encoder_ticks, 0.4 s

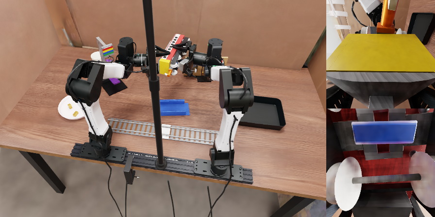R joints 13 99 64 33 -67 -92, 393 -1 299, 18 98 0, 0 0 100, 70. L joints -12 88 51 36 69 91, 342 24 299, 17 -99 1, 0 -1 -100, 68. Camera -472 -96 919, 65 11 -75, 17 -99 0
2195,3175,2773,2423,1290,999,70,1914,3051,2632,2459,2835,3079,68

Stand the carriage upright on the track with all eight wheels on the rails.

2195,3176,2778,2414,1283,999,89,1915,3049,2626,2471,2834,3067,27
